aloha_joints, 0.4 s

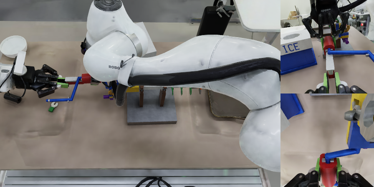R joints 29 27 22 -89 -1 124 138, 472 146 140, -1 24 -97, -100 -4 0, 31. L joints -45 17 59 -135 -82 83 149, 470 258 115, 4 -97 -24, -100 -4 -2, 13. Camera -13 -7 858, 51 -2 -86, -1 -100 2
[-0.784, 0.305, 1.031, -2.355, -1.429, 1.449, 2.603, 0.15, 0.499, 0.475, 0.387, -1.550, -0.026, 2.172, 2.402, 0.36]

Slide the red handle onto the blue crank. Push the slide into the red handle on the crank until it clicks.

[-0.805, 0.289, 1.032, -2.368, -1.435, 1.473, 2.598, 0.00, 0.499, 0.475, 0.387, -1.550, -0.026, 2.172, 2.401, 0.00]
